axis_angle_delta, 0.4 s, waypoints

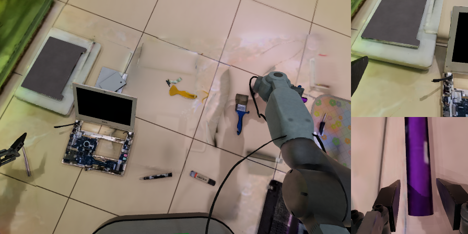R 548 -533 23, 20 -54 -82, -90 22 -37, 39. L 356 461 236, 81 -11 -58, -13 -99 0, 101. Camera 301 -3 793, 17 -7 -98, -2 -100 7

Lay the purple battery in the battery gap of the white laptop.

right position: 0.1 0.0 0.0; rotation: -0.05 -0.72 -0.69 0.1; gripper: 0.0
left position: 0.0 0.0 0.0; rotation: 0.26 -0.39 -0.88 0.1
